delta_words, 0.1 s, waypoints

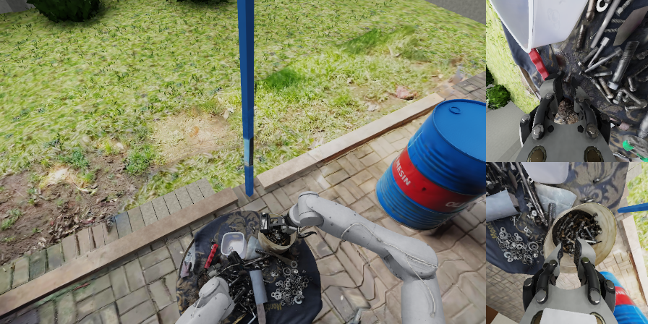R 143 998 402, -35 94 3, 3 -2 100, 21. L -104 1086 267, -9 84 54, 58 48 -65, 10. Camera 1115, 0 79 61, 100 0 0

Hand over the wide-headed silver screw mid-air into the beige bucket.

R left 30 up 50 near 80 tipaway 8 ccw 17 tipleft 22 close 5 L right 30 up 60 near 20 tipaway 5 cw 12 tipright 25 close 5
